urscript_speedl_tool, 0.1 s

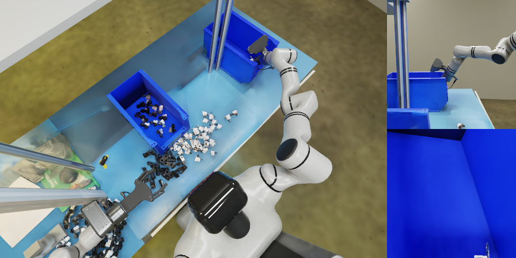R 333 860 692, -7 81 58, 78 -31 53, 32. L -124 665 46, 72 14 67, 68 0 -73, 62. Camera 907, 0 95 32, 100 0 0

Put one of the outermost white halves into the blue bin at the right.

speedl(in_tool([-0.007, 0.000, 0.062, 0.00, 0.00, 0.00]), a=5) # right
rq_move(255) # right
speedl(in_tool([0.000, 0.000, 0.000, 0.00, 0.00, 0.00]), a=5) # left
rq_move(0) # left
